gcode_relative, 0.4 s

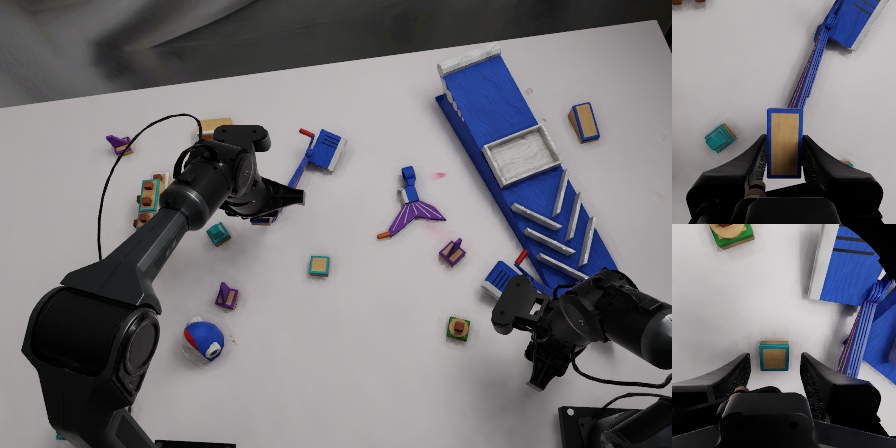R 139 -239 41, 0 1 -100, 79 -61 0, 48. L 390 166 94, 24 -3 -97, -15 -99 -1, 31. Camera -4 -1 843, 42 6 -91, -8 -99 -10

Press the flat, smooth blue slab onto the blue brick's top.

T2 G91 G1 X-5.7 Y45.1 Z6.4 A0.1 B0.2 C1.6 S0.0
